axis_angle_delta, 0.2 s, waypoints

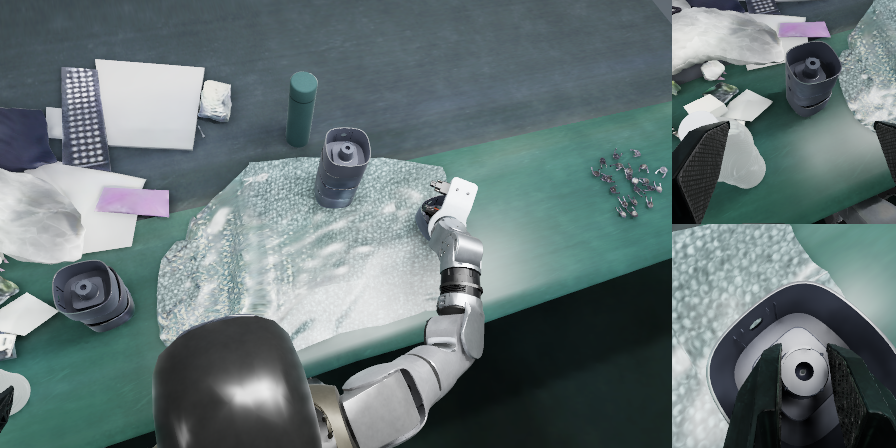R 299 -454 59, 54 -45 -71, -62 -78 2, 24. L 162 282 272, 76 -29 -58, -35 -94 1, 82. Camera 2 -4 865, 37 -26 -89, -32 -94 14

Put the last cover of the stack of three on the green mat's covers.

right position: 0.1 -0.1 0.3; rotation: 0.41 -0.85 -0.35 0.8; gripper: 0.0
left position: 0.0 0.0 0.0; rotation: 0.87 -0.26 0.41 0.1
